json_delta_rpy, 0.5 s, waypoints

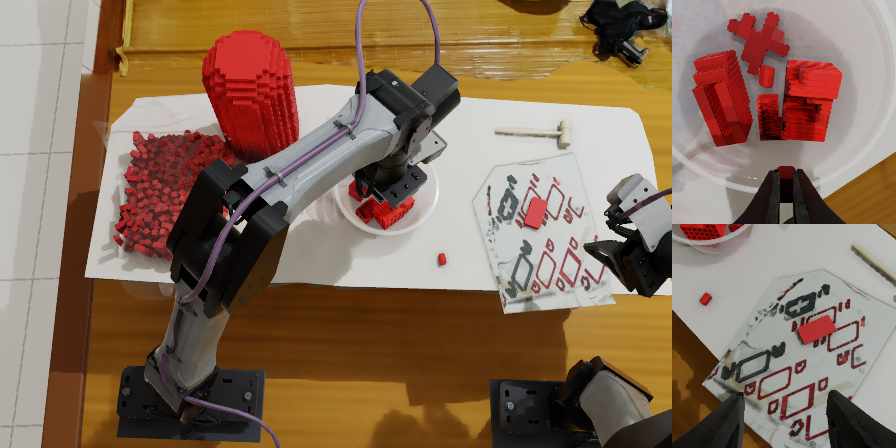R 210 -287 174, 44 47 -77, 72 -70 -1, 41. L 298 4 104, 1 1 -100, -72 -69 -1, 6. Camera -47 50 933, 33 2 -94, 4 -100 -1

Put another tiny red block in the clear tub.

{"right": {"position": {"x": -0.2, "y": 0.0, "z": -0.1}}, "left": {"position": {"x": 35.8, "y": -48.4, "z": -17.5}, "rotation": {"roll": 0.3, "pitch": 0.8, "yaw": -3.7}, "grip": 0.00}}
